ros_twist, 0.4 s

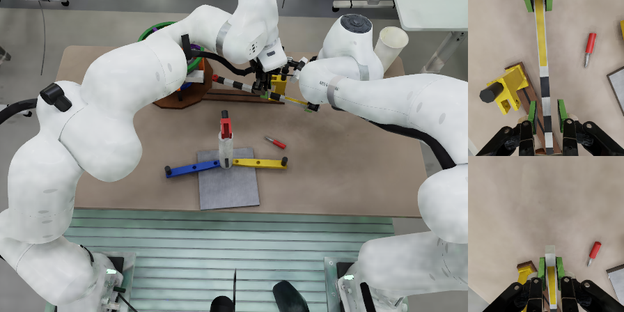R 471 -226 106, 3 9 -100, -95 32 0, 13. L 516 -93 117, -6 -15 -99, -94 33 1, 33. Camera -150 0 1036, 44 0 -90, 2 -100 1

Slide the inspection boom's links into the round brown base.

right_twist: {linear: {x: 0.000, y: 0.000, z: 0.000}, angular: {x: 0.00, y: 0.00, z: 0.00}}
right_gripper: {position: 0.000}
left_twist: {linear: {x: -0.001, y: -0.003, z: -0.023}, angular: {x: 0.00, y: 0.00, z: 0.00}}
left_gripper: {position: 0.033}
